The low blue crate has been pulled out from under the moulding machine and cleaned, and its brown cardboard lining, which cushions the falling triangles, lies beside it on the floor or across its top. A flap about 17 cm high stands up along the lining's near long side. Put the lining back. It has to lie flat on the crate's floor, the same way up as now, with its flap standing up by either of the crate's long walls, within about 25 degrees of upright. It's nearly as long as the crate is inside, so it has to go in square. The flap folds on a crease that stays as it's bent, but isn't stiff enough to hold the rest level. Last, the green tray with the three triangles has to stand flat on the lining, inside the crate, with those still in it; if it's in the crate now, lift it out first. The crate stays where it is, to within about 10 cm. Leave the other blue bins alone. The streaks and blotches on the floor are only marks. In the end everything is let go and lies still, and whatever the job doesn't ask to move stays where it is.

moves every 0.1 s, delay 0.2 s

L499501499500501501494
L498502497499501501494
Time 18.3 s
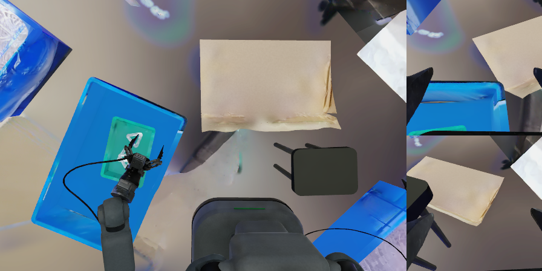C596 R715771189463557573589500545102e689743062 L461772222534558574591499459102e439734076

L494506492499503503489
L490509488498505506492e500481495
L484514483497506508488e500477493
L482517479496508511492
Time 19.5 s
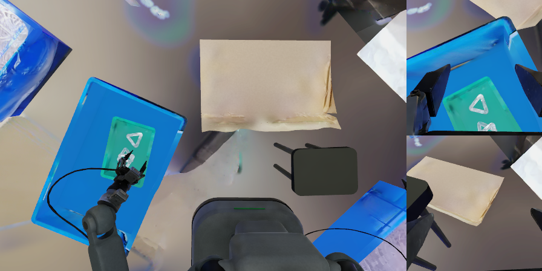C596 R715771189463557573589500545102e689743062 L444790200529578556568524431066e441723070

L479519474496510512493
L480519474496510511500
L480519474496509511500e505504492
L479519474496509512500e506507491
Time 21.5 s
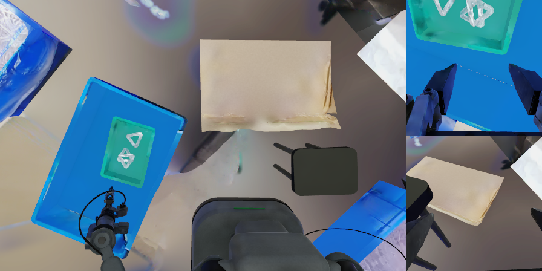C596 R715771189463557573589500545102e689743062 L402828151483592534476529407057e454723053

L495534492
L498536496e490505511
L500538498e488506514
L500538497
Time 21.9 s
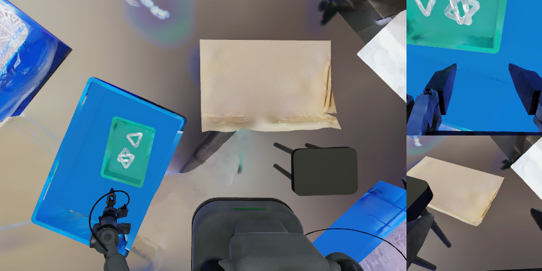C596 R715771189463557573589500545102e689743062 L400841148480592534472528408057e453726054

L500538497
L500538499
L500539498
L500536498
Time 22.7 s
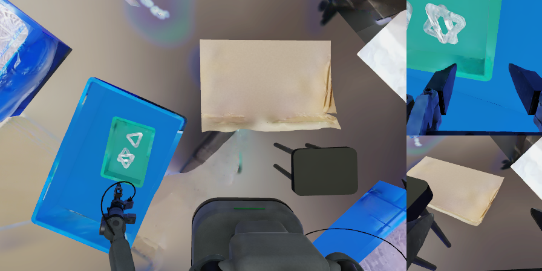C596 R715771189463557573589500545102e689743062 L400867147481592534472528408057e447735064

L499514499e495503509
L499511499
L499510499
L499509500
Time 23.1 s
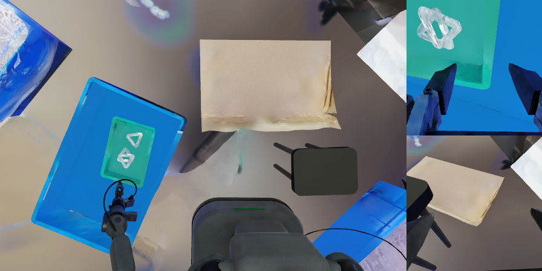C596 R715771189463557573589500545102e689743062 L400873147481592534472528408057e445738067

L499508501
L500508500
L500507500
L499506500
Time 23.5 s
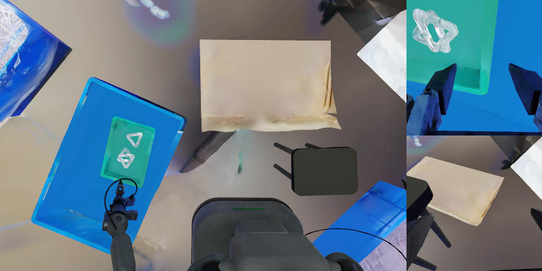C596 R715771189463557573589500545102e689743062 L400876147481592534472528408057e445740068

L499503501
hold
hold
hold
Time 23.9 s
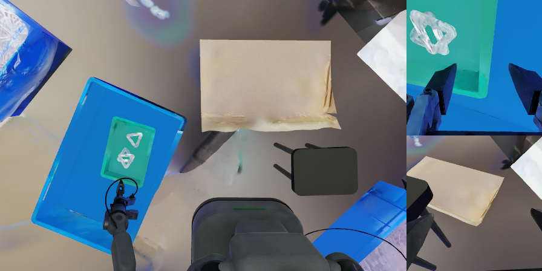C596 R715771189463557573589500545102e689743062 L400877147481592534472528408057e445741069

L499505501499501500500
L497509503499501498500
L495519506498502495500
L491527508497502493500
L489528508497501493500
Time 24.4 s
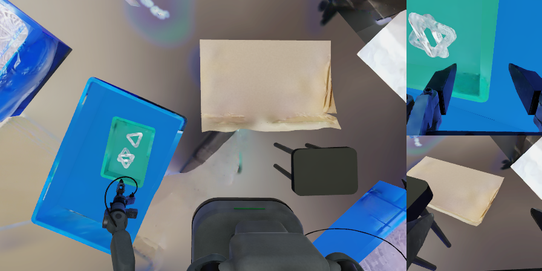C596 R715771189463557573589500545102e689743062 L400882148485593533471527408057e443744073

L489527507497500495500
L492524506
L495521506
L499518504
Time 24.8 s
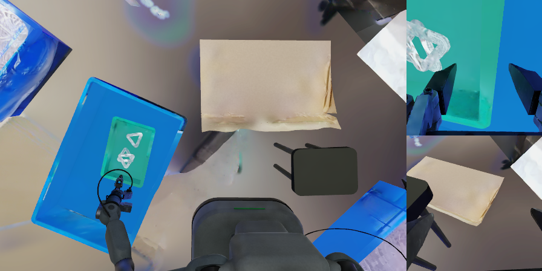C596 R715771189463557573589500545102e689743062 L396892152492595529471526408057e442753082

L500515503
L499508502500500500460
L500503500500500500460e498500504
L501501499500500499460
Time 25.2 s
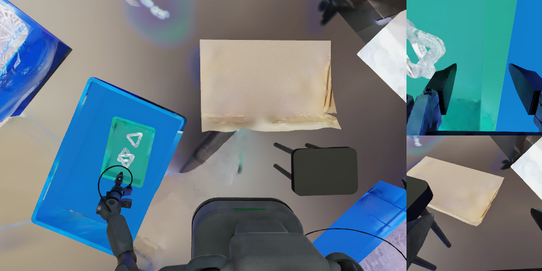C596 R715771189463557573589500545102e689743062 L396897154492595529472526408046e443758086

L500500499500500500473
L500500500500500500485
L501500501500500500495
L501500501500500500495
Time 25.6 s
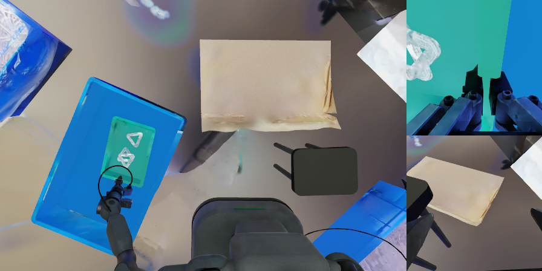C596 R715771189463557573589500545102e689743062 L396898153492595529472526408006e443758087

L501500501500500500495
L500497501
L500493501
L500479501
L498467503
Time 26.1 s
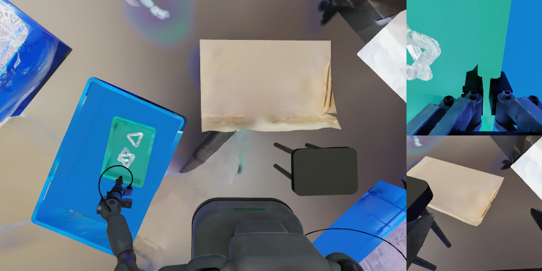C596 R715771189463557573589500545102e689743062 L396897152493596528472525407006e442755086

L498452505
L500443504500501500495
L501439503e491445489
L502438504e499454482
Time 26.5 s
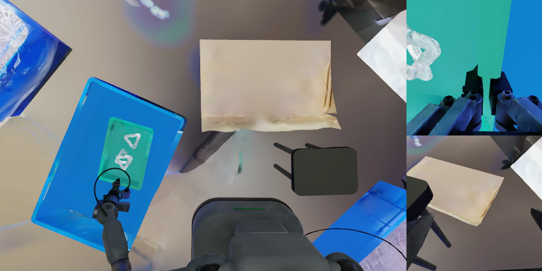C596 R715771189463557573589500545102e689743062 L395880152492596528473525407006e439742081

L502438503
L501437504
L500436505
L500436506
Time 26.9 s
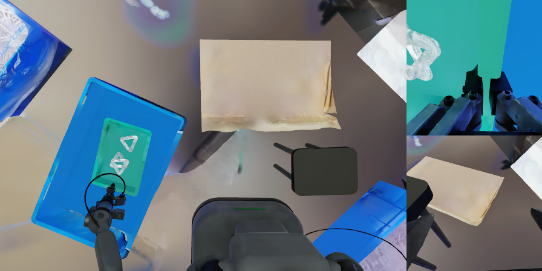C596 R715771189463557573589500545102e689743062 L396856152492596527472524407006e440727073

L500440506e511479482
L500445506e509481486
L499465504
L499482503
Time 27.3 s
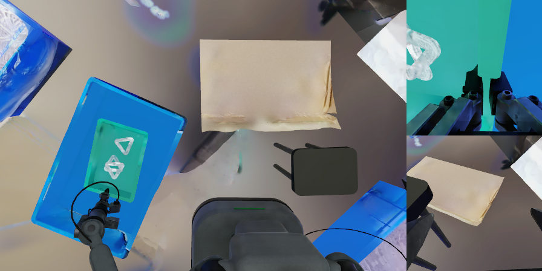C596 R715771189463557573589500545102e689743062 L396833152493596527472524407006e445721065

L500493501
L500496501
L500498501
hold
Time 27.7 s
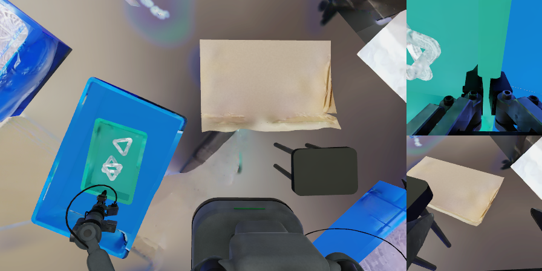C596 R715771189463557573589500545102e689743062 L396829153492596528471525407006e446719063

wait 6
L502500501
L504500501
L512500502500502500495
L518500503500504500495
L527499506499506500495
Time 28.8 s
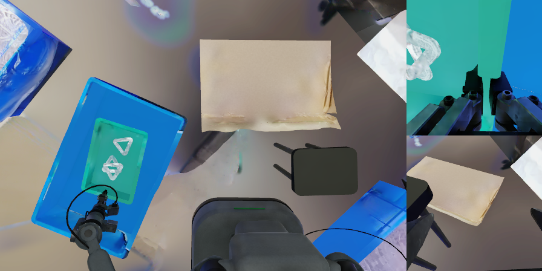C596 R715771189463557573589500545102e689743062 L398828154493596528471525408006e446718062

L533499507500507500495
L537499508500508500495e506503492
L538499507500508500495e506504492
L539500508500508500495
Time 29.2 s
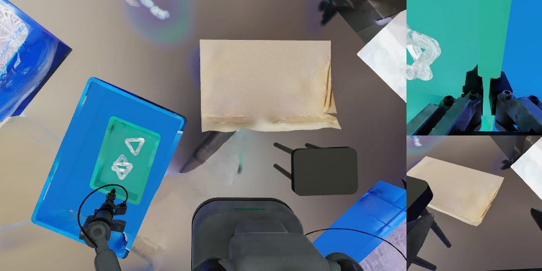C596 R715771189463557573589500545102e689743062 L409828155495596528463524411006e448718060

L539500508500508500495
L539500507500509500495
L538501506500510500495
L539502507500511500495
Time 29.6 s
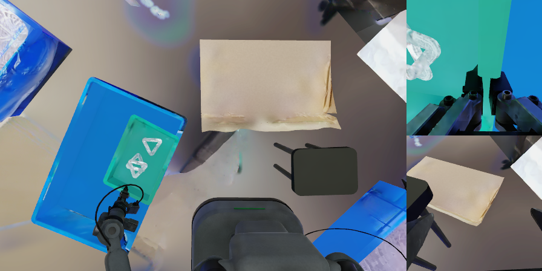C596 R715771189463557573589500545102e689743062 L424827159498596529452524415006e449718058

L539503507500511499495
L540503507499512499495
L539503507499514500495
L540503507500514500495
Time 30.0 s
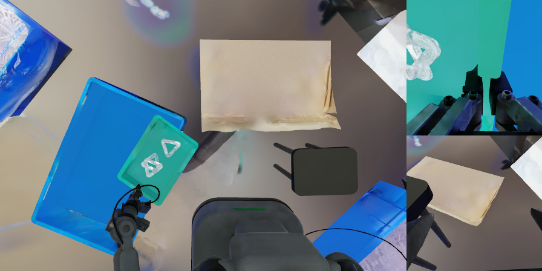C596 R715771189463557573589500545102e689743062 L438828161502596529440524423006e449718058

L540504507500514499495
L540504507499514499495
L540504507499514499495
L540503506500514499495
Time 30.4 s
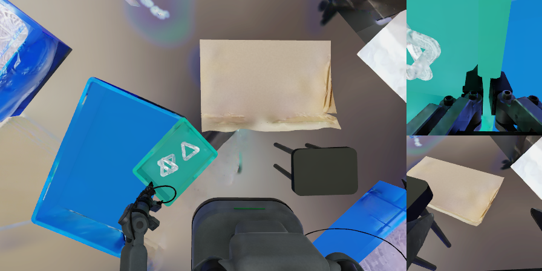C596 R715771189463557573589500545102e689743062 L453829164507596527427524436006e447718062

L540503506500514499495
L540503506500514499495
L540503506499514500495
L539505506499514500495
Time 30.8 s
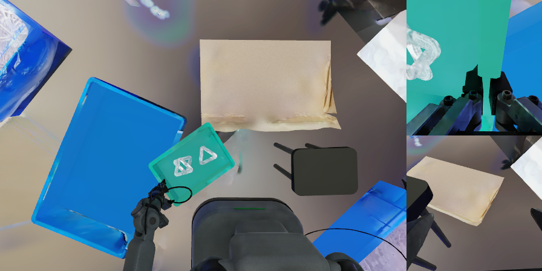C596 R715771189463557573589500545102e689743062 L467830167512596525416524451006e442718069

L538505508500514500495
L533511508500512499495
L529515508500512499495
L521524508499511500495
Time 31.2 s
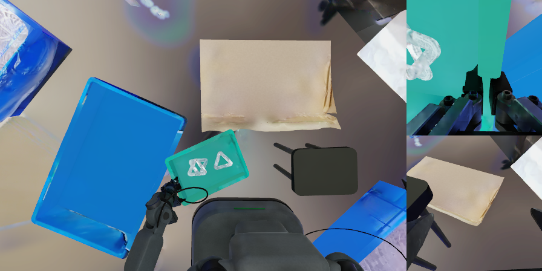C596 R715771189463557573589500545102e689743062 L482832170517596522408523468006e436719080

L515529509499510500495
L510533509499509500495e489505545
L508535508499508500495
L508536508499508500495
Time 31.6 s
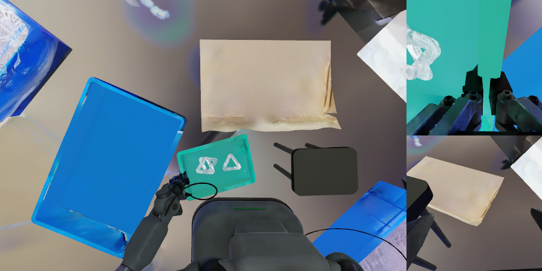C596 R715771189463557573589500545102e689743062 L489842175520596519405524482006e431720098

L508536509500509501495
L506536507499509501495
L506536506499509500495
L506536508499509501495
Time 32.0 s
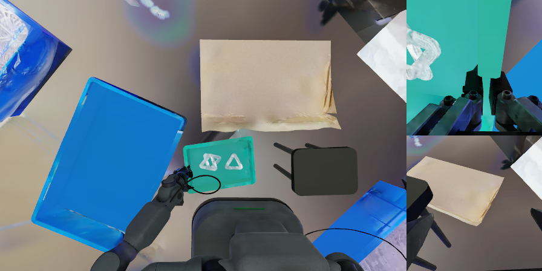C596 R715771189463557573589500545102e689743062 L493856179523596517403524493006e430722120

L505537507499509501495e514503564
L506536508499509501495e518504564
L503535509499509502495
L504536510500508501495
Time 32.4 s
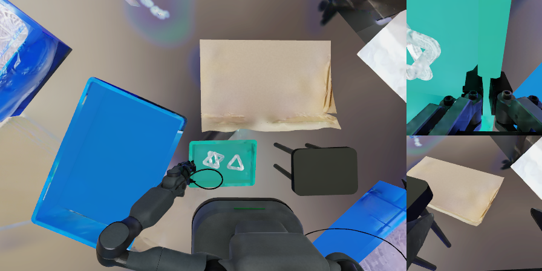C596 R715771189463557573589500545102e689743062 L498870183525596513403524506006e435724142

L506536508499509500495
L504535509500508501495e529514547
L503531509500506501495e530511544
L499522504500505501495
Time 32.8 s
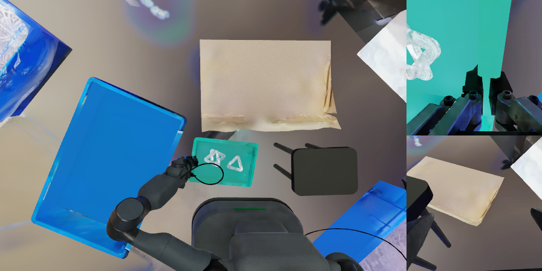C596 R715771189463557573589500545102e689743062 L501883188527596510404525516006e443730159

L496519501500503501495
L498517500e518507520
L500515500500502501495e521505522
L499512502500503501495
